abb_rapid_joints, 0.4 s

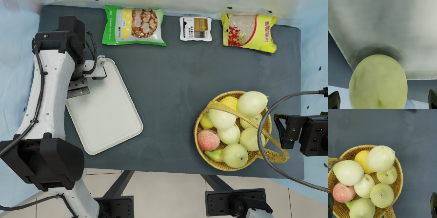R joints -13 77 97 -83 -6 -11, 276 -275 308, 46 0 -89, -1 -100 0, 98. L joints 1 135 118 -78 -26 72, 437 307 73, -8 43 -90, -96 -29 -5, 89. Camera 268 24 711, 10 -3 -99, -5 -100 2
T_ROB_R: MoveAbsJ [-13.0,77.1,97.4,-83.5,-5.8,-11.2], vmax, fine, tool0;
T_ROB_R: g_MoveTo 98.2;
T_ROB_L: MoveAbsJ [0.6,134.9,118.0,-78.2,-25.7,72.0], vmax, fine, tool0;
T_ROB_L: g_MoveTo 88.7;

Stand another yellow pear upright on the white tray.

T_ROB_L: MoveAbsJ [-5.4,126.4,114.0,-81.7,-19.7,58.5], vmax, fine, tool0;
T_ROB_L: g_MoveTo 90.2;
